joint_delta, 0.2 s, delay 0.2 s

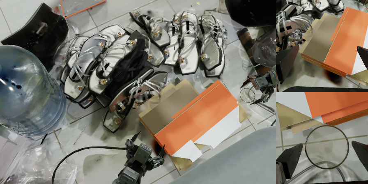R joints -35 15 -57 58 21 37 -39, 217 -527 88, 3 44 -90, 100 -9 -1, 81. L joints 107 -88 -18 -126 32 14 48, 231 -56 267, 45 -71 -54, -84 -54 0, 91. Camera 121 60 1191, 29 -16 -94, -48 -88 0

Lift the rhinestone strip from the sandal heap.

R538371524637527470435477 L500500500500500500500501
